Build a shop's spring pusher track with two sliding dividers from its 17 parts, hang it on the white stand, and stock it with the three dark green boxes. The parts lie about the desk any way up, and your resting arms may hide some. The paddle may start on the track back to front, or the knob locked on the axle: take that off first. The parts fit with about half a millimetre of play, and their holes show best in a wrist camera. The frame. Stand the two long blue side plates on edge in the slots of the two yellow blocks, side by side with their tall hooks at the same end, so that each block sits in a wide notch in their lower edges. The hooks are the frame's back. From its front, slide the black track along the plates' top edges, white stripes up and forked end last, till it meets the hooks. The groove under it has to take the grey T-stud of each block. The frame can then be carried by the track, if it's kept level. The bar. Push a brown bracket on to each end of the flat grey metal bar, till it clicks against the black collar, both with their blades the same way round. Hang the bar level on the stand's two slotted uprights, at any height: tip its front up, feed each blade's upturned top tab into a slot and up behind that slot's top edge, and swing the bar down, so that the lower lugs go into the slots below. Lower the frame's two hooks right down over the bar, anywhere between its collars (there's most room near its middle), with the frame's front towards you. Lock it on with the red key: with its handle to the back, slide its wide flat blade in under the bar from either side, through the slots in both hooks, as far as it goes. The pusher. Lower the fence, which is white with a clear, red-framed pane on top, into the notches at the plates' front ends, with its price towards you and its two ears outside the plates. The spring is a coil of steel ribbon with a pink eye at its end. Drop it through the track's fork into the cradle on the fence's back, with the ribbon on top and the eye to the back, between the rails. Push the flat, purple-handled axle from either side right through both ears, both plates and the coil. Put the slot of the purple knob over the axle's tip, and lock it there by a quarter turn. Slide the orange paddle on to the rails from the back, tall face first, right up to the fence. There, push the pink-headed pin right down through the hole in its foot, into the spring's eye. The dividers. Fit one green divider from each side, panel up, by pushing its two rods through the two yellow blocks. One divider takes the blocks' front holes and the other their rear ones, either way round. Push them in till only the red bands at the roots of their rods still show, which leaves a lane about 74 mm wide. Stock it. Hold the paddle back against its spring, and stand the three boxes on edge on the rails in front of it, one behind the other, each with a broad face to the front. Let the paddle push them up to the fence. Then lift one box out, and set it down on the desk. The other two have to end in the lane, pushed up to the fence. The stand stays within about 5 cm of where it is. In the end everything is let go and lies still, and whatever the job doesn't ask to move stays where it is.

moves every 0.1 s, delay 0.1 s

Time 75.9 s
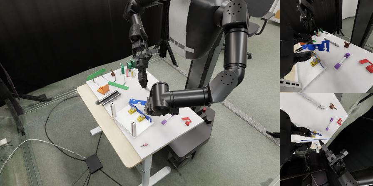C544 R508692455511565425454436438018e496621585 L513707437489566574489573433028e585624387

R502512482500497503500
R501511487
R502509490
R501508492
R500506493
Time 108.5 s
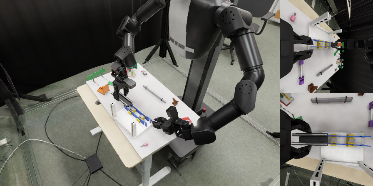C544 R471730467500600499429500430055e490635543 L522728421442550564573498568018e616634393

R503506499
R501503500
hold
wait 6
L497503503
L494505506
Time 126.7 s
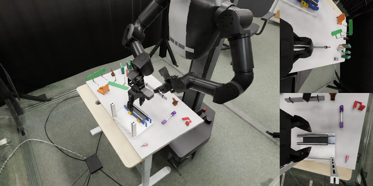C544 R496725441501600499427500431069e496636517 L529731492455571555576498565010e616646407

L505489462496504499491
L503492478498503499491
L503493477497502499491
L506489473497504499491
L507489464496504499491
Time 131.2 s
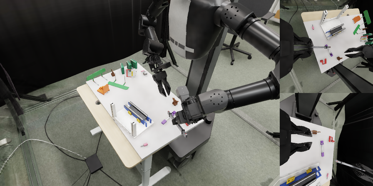C544 R550722469538577448420499439022e519641581 L551702397490590541597500525010e632600377

R513505507497501497500
R514508511499500497500
R510507509499500498500
R508505507
R508505507499500498500
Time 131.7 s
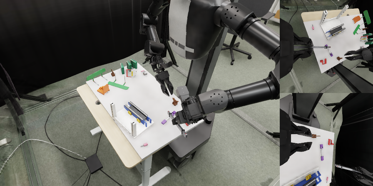C544 R555724471540573445420498440022e521639584 L551702397490590541597500525010e632600377

R508503505
R507505507
R507504505499501499500
R507504505
R504504505
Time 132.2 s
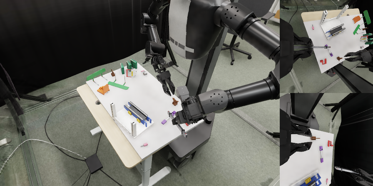C544 R558726473541571443420499441022e523639586 L551702397490590541597500525010e632600377

R502501502
hold
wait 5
R505508495
R510516489
R511515487
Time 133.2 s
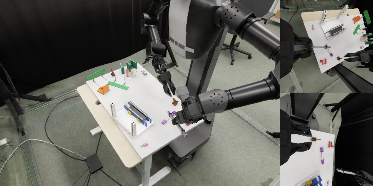C544 R560728473541571443420499441022e524640585 L551702397490590541597500525010e632600377

R508512488
R506512488
R507511488
R504506493500500500478
R501502497500500500478
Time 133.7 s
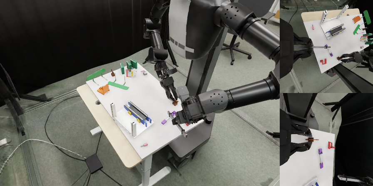C544 R564734468541571443420499441018e527645579 L551702397490590541597500525010e632600377

R499500498500500500486
R499500498
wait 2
R499494499
R499487499
R500478499
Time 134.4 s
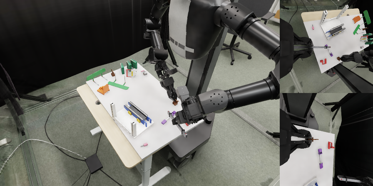C544 R564733467541571443420499441004e527645579 L551702397490590541597500525010e632600377

R500473499
R500482499
R499493498
R499500501
hold
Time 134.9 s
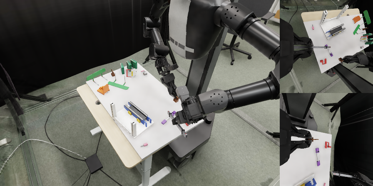C544 R565726467542571443420499440004e526643581 L551702397490590541597500525010e632600377

hold
R491491491495499499497 L499495510500505502491
R483481482491497499497 L499490519500510504491
R475480478490496500497 L500488524501512505491
R475479477489496499497 L501492519501511505491
R475480478489497499497 L501496515500511505491
R475480479490497500497 L500497513500511505491
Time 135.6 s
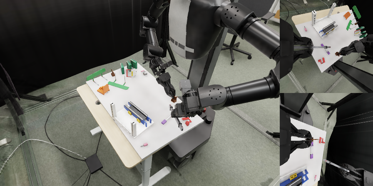C544 R556715457548557434424490436004e520643579 L550698406490589544600508506010e633599377

R477479479490496499497 L500498512501511505491
R477478477489496499497 L500500510501511505491
R476479477490497500497 L501501508501510505491
R476479477490498499497 L500501509501510505491
R477478476489498499497 L500501508501511505491
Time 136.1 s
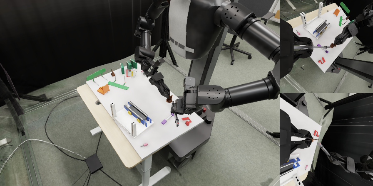C544 R547705447554545429428481434004e515643574 L550697411491588547598517487010e632600377

R477479477489498500497 L499501508501511505491
R477478477489498500497 L499501507501510506491
R477478477489498499497 L500501508501510506491
R477478477489498499497e498508475 L501502508501510505491
R477479477489498500497e499508474 L500501508501510505491
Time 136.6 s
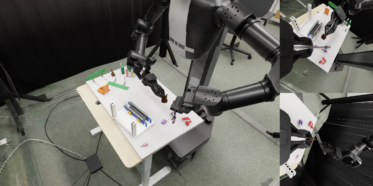C544 R536692436559527424431468435004e512646562 L550697415492586551590528467010e629603377

R477478476488499499497 L499501508501510506491
R476477476488499499497 L499501508501511506491
R476478477489499499497 L499501508501511506491
R477478476489499500497 L498500508501510506491
R478478476489499500497 L499500508501510506491
